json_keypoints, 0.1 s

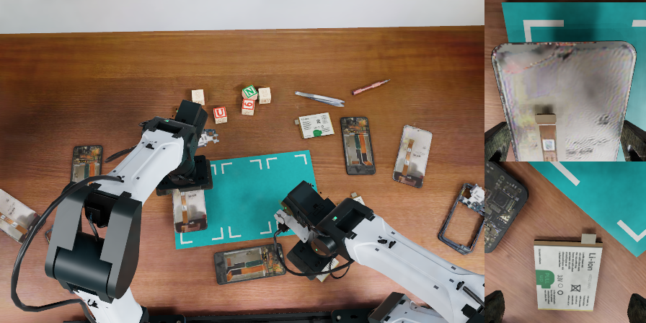R 154 -122 60, 0 0 -100, 70 -72 0, 82. L 302 149 47, -6 1 -100, 11 -99 -1, 71. Camera 37 46 907, 35 -3 -94, -3 -100 1
{"right": {"points": [153.8, -122.1, 180.1, 118.4, -85.3, 60.2, 189.3, -158.2, 60.0]}, "left": {"points": [308.2, 148.1, 166.9, 306.8, 103.7, 46.4, 296.4, 194.4, 47.8]}}

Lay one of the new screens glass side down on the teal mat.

{"right": {"points": [153.7, -122.1, 179.9, 118.6, -85.6, 60.0, 188.9, -158.1, 59.8]}, "left": {"points": [301.7, 136.5, 176.7, 304.5, 96.2, 56.7, 296.0, 176.4, 56.7]}}
